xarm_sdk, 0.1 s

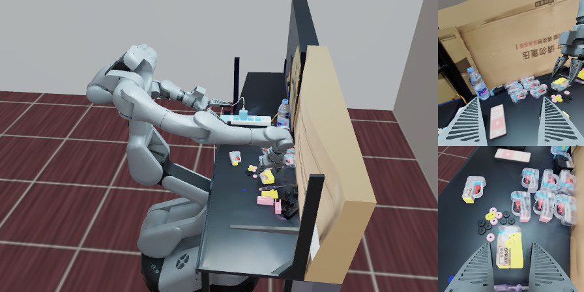R 583 -8 47, -13 45 -88, 96 28 1, 81. L 365 250 198, 93 -2 -37, -12 -96 -26, 119. Camera 511 -1551 1239, -9 82 -56, 99 10 0
right.set_servo_cartesian([583.2, -8.0, 46.5, 179.6, -28.1, 106.4])
right.set_gripper_position(576)
left.set_servo_cartesian([365.1, 249.7, 198.1, -145.2, -63.5, -38.8])
left.set_gripper_position(846)

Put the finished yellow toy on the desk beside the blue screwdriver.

right.set_servo_cartesian([580.2, -6.1, 35.6, 179.9, -27.8, 106.5])
right.set_gripper_position(588)
left.set_gripper_position(845)
